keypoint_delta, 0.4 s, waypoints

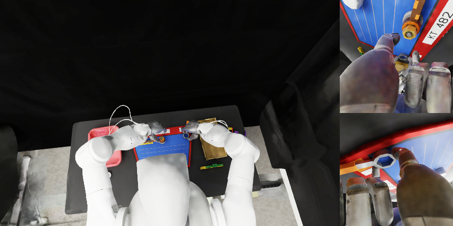R 104 1267 433, -15 99 -7, 52 1 -86, 41, tips -52 -70 198, -49 -121 198, -26 -77 96, -8 -80 90, 10 -87 79. L -69 1197 402, 14 99 -9, 47 1 88, 42, tips -50 70 195, -48 120 196, -25 79 99, -6 81 93, 14 87 83. Camera 1295, -1 90 43, 100 1 0

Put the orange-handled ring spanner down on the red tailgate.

R500500500491499516508500484t496508501i497492501 L501519499500501507498502498t500501500i500499500
